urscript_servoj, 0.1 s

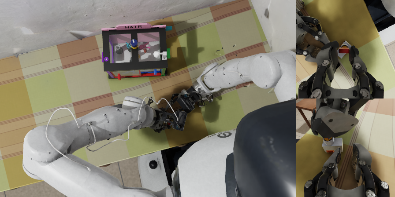R joints -9 -93 -76 -66 -23 -13 -61, 230 86 28, -37 89 -26, 93 38 0, 23. L joints 0 -43 41 -115 58 -28 -9, 188 100 67, -26 -50 -82, -89 46 0, 19. Camera 209 171 1185, 8 -1 -100, -25 -97 -1
servoj([-0.1552, -1.6231, -1.3226, -1.1472, -0.3965, -0.2293, -1.0683]) # right
rq_move(207) # right
servoj([-0.0015, -0.7423, 0.7115, -2.0095, 1.0093, -0.4817, -0.1513]) # left
rq_move(214) # left

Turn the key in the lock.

servoj([-0.1540, -1.6245, -1.3196, -1.1482, -0.3931, -0.2284, -1.0654]) # right
rq_move(209) # right
servoj([0.0015, -0.7488, 0.7118, -2.0025, 1.0157, -0.4830, -0.1470]) # left
rq_move(255) # left
